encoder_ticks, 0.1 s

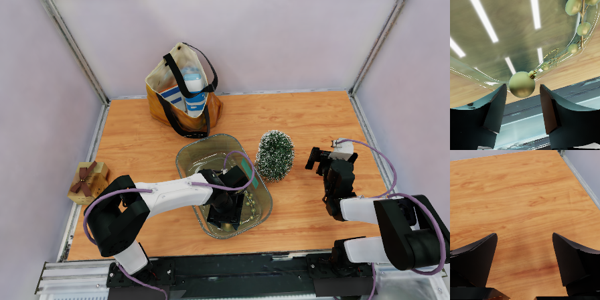R joints 6 78 12 52 17 5, 346 -324 84, 95 -21 -23, -22 -98 -1, 88. L joints -56 96 58 -41 5 -44, 133 34 32, 2 -21 -98, -21 -96 20, 52. Camera -129 38 872, 55 0 -83, -4 -100 -2
2116,2939,2185,2644,2247,2109,88,1409,3145,2708,1580,2110,1545,52

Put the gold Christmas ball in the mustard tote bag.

2116,2939,2185,2644,2247,2109,88,1404,3157,2697,1601,2116,1539,52
